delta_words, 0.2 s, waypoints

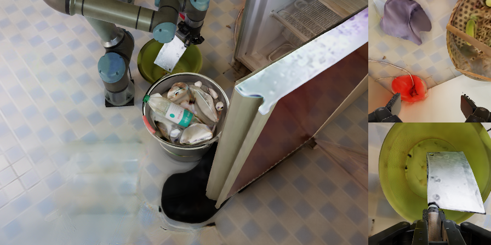R 23 1113 958, -12 97 19, -76 -21 61, 17. L 17 896 1521, 50 87 2, -8 2 100, 87. Camera 1339, 0 90 44, 100 0 0

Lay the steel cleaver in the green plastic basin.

R left 1 down 11 tipaway 0 close 17
